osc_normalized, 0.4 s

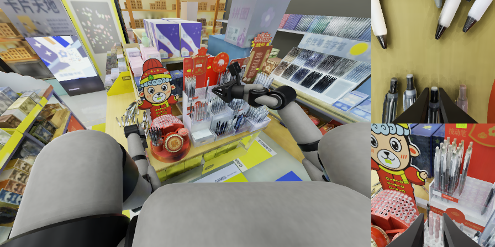R 558 -89 406, 66 69 -29, 72 -69 0, 17. L 478 329 16, 19 9 -98, 40 -92 -1, 9. Base. Camera 64 63 676, 71 -3 -71, -2 -100 2

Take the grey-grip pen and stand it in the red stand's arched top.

[0.001, -0.001, 0.006, 0.002, -0.003, -0.001, 0.62, 0.033, -0.013, 0.261, 0.051, -0.228, -0.113, 1.00, 0.000, 0.000, 0.000]
